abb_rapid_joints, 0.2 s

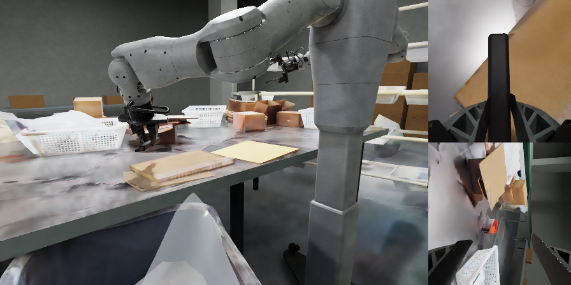R joints -81 -9 77 -108 -11 -26 19, 498 -223 333, 67 66 -34, 24 24 94, 71. L joints 109 -30 -113 -84 -4 24 -71, 358 482 98, 36 -29 -89, -69 -73 -4, 21. Camera -381 778 266, 78 -59 -21, -61 -80 -2
T_ROB_R: MoveAbsJ [-80.6,-8.8,77.0,-107.7,-11.3,-25.6,18.5], vmax, fine, tool0;
T_ROB_R: g_MoveTo 71.2;
T_ROB_L: MoveAbsJ [109.3,-29.8,-112.7,-83.8,-3.8,24.3,-71.4], vmax, fine, tool0;
T_ROB_L: g_MoveTo 21.2;

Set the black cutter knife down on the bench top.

T_ROB_R: g_MoveTo 71.9;
T_ROB_L: MoveAbsJ [102.0,-35.1,-114.7,-72.9,1.6,27.5,-68.0], vmax, fine, tool0;
T_ROB_L: g_MoveTo 0.0;
